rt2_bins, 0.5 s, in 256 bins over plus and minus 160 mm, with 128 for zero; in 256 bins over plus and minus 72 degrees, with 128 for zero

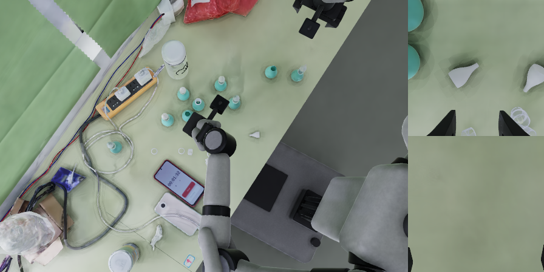R 293 -464 187, 0 0 -100, 100 -2 0, 89. L 426 -29 93, -1 -14 -99, -99 10 -1, 29. Camera 362 101 1157, 6 -11 -99, -89 -46 0

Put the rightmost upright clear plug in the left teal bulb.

0 128 128 128 128 128 128 2 92 159 105 140 128 134 167
